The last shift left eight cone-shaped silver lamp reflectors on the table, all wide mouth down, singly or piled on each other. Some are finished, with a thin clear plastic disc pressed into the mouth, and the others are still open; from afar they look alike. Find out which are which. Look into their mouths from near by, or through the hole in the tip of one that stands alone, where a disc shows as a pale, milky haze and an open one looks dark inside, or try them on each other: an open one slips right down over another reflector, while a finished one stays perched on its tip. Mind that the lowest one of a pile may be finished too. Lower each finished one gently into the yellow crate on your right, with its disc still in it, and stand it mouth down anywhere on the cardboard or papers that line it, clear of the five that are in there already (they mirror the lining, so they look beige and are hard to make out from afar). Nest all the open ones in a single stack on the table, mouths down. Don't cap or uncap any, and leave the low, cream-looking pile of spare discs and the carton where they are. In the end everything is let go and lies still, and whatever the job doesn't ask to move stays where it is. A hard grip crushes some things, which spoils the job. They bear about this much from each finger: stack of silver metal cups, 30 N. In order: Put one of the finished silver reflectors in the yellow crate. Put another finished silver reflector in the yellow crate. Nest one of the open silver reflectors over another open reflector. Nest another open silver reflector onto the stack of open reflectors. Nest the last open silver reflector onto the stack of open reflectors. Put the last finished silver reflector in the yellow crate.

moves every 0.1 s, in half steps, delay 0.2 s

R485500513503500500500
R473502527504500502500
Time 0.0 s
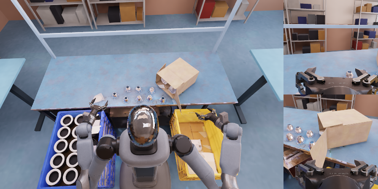C558 R610767380468558575592501539103e608738239 L415763405524522595597500476104e410779250

R436502549507496505500e526484517
R414502566508496503500e538474528
R387512569504492502500
R374512569503488500500
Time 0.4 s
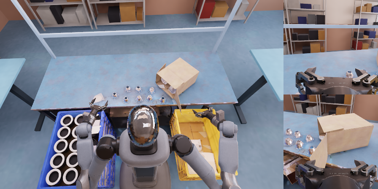C558 R601767390467554578592500538103e612738243 L415763405524522595597500476104e410779250

R366510569500486500500e577472589
R365512564497486500500e586450608
R365524556493488495500
R370526552493490495500
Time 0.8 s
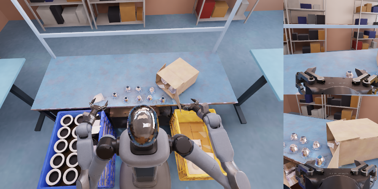C558 R576769405462553576590500544103e625733260 L415763405524522595597500476104e410779250

R374526545490490495500
R381532541489492494500e543414684
R392536538489496491500e520404691
R401548530486498491500
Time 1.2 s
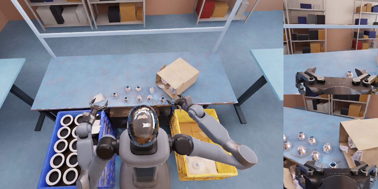C558 R552774415461559571588500548103e637721292 L415763405524522595597500476104e410779250

R405554529485502492500
R411558529485506492500e442430691
R418568525484512491500e420444687
R428578524484518488500
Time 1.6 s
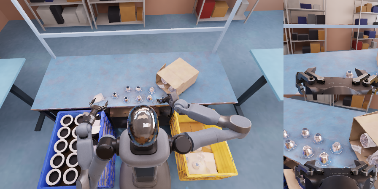C558 R532785421465568565589501546103e632707330 L415763405524522595597500476104e410779250

R438580515484520491500
R453576510485522495500
R473556508489518497500
R484540503493512498500
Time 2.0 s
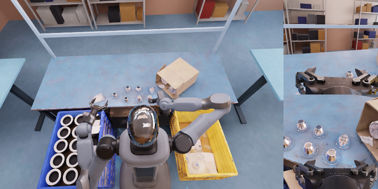C558 R520800425480577561595500532103e616702359 L415763405524522595597500476104e410779250

R496518504499506499500
R497508500
hold
hold
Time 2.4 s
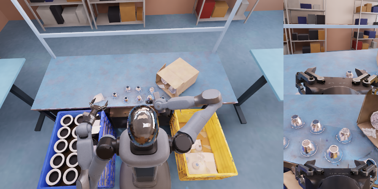C558 R518805425483579560596500527103e609705367 L415763405524522595597500476104e410779250

hold
R496516514500500500494
R491530526500500500494
R489554545500502500487
R487570557499502499487
R491572553499500499490
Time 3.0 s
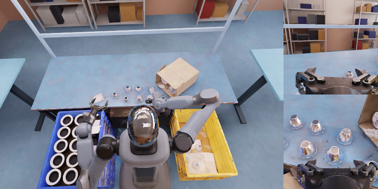C558 R516810430483578560596500527096e606708370 L415763405524522595597500476104e410779250

R495562545
R500548527
R499536517
R500518508500502500494
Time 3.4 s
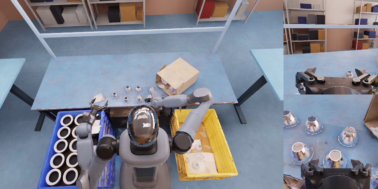C558 R514822439484579559596500527087e600714374 L415763405524522595597500476104e410779250

R500508503500500500494
R500502500500500500487
R500502500500500500487
R501502499500500500487
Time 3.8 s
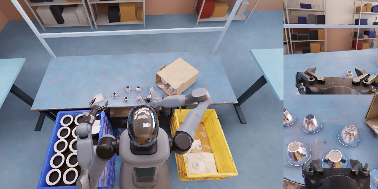C558 R514824440484578560596500527080e599716375 L415763405524522595597500476104e410779250

R500502497500500500488
R500502497500500500492
R500502497497500500494
R500486497499498501494
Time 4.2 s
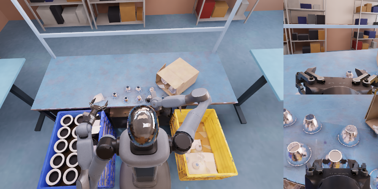C558 R514824440484578560596500527071e599715375 L415763405524522595597500476104e410779250

R502470496500496500504
R511462485501494501500
R520464471501494501500
R530480455500494500500
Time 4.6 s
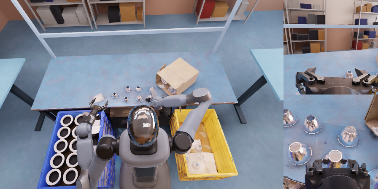C558 R514820439482578559596500529071e602713373 L415763405524522595597500476104e410779250

R530490446501492501500
R524496457501494501500
R516496470500496500500
R503492489
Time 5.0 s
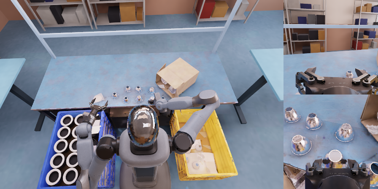C558 R521819430480578559595500533071e609710368 L415763405524522595597500476104e410779250

R502496496
hold
R499496501
R500496503
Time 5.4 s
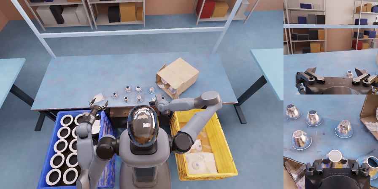C558 R522818428479578559594500534071e613710364 L415763405524522595597500476104e410779250

R500496503
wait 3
R511498482501498501500
R522498464501494501500
R545504430500492500500
R558504411501488501500
R569516388499486501500
R575524380499484501500
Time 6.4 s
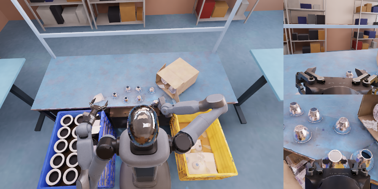C558 R530817418475576559592499540071e621709353 L415763405524522595597500476104e410779250

R572538379500484503500
R572548385500488503500
R571554394499488501500
R574558399499488501500
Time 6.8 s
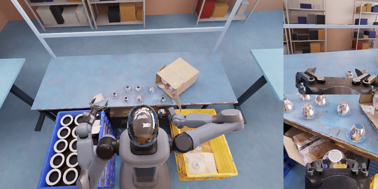C558 R544824395467575557586499551071e635711325 L415763405524522595597500476104e410779250

R593556415500492500500
R611556423500496500500
R632548447497516500500e481504359
R645540464496536498500e476494395
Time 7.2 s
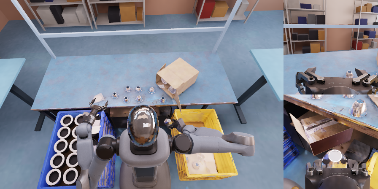C558 R560834376460574554581500559071e638715293 L415763405524522595597500476104e410779250

R648530486495542497500
R650528497493542498500
R648534516496542498500
R646546520496544498500
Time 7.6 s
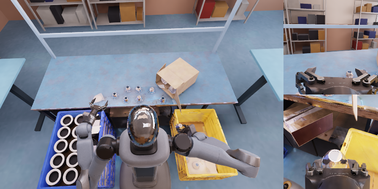C558 R588840372475576560593502536071e635717274 L415763405524522595597500476104e410779250

R632562525495542497500
R620572530495538497500
R595572528495532497500
R582568526496528496500e505552539
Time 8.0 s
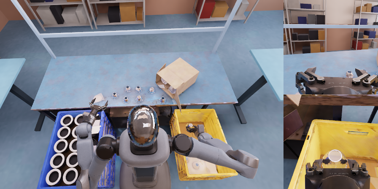C558 R614852377494579561600503506071e635722276 L415763405524522595597500476104e410779250

R569568527497526497500e490578504
R566570529497530500500
R576584534497534500500
R586596539496540498500
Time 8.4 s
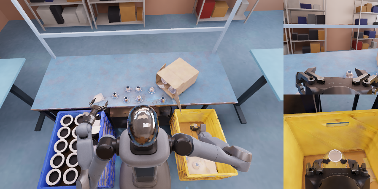C558 R627866381506581559599502486071e633736282 L415763405524522595597500476104e410779250

R594606539495542497500
R595606544496544498500
R586612533496540498500e423628552
R574618523496534498500e418616568
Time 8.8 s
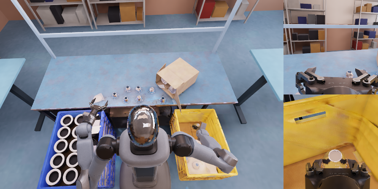C558 R643887389522582552591501459071e623761285 L415763405524522595597500476104e410779250

R548618506497522500500
R536612498497510497500
R522596486497504497500
R514582482
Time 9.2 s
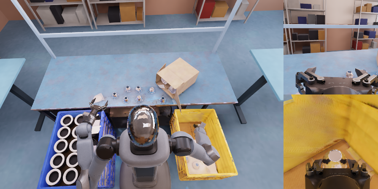C558 R652909394529583548585501447071e609780298 L415763405524522595597500476104e410779250

R515556484
R512538487
R512524489
R508520491
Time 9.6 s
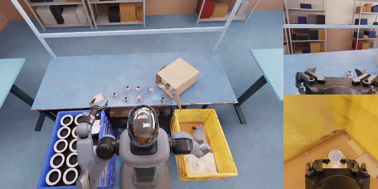C558 R652921393530583547584500446071e601787309 L415763405524522595597500476104e410779250

R506516492
R505512493
R506510495
R503510495
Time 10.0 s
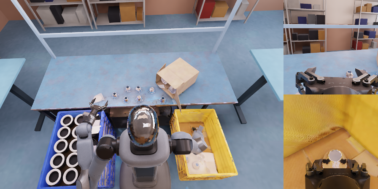C558 R653925392530583547584500446071e598788314 L415763405524522595597500476104e410779250

R504504496499502499516
R505502493497502500516
R502502496499500501513
R504500496500500500505
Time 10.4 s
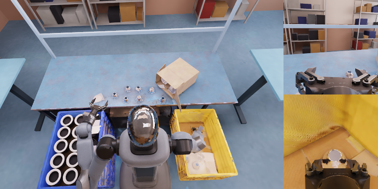C558 R653926392531583546584500446082e597789316 L415763405524522595597500476104e410779250

R507500496
R504500496
hold
hold
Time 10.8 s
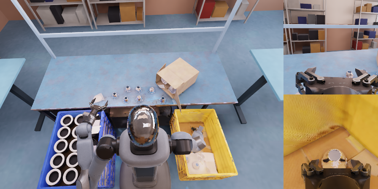C558 R653926391531583546584500445086e597789315 L415763405524522595597500476104e410779250

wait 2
R500492500
R499486499
R499468501
R496456504
R494432508
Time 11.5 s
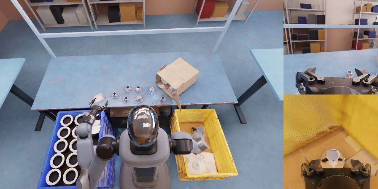C558 R654923390531584545583499445086e601787310 L415763405524522595597500476104e410779250

R488416511
R480400507
R469394504
R451388496506490500500e539444412
